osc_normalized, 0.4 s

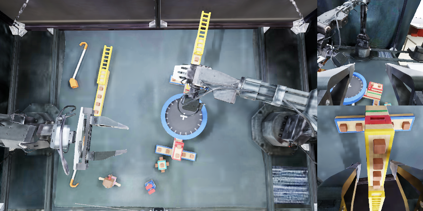R 196 -130 116, 27 -7 -96, 21 98 -1, 44. L -25 86 320, -4 -99 -12, -99 3 10, 49. Camera 0 -7 853, 11 1 -99, 0 -100 -1

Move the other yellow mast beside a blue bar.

[-0.026, 0.005, 0.087, 0.000, 0.000, 0.000, -0.46, 0.116, -0.013, -0.320, 0.355, 0.211, 0.082, -0.61]
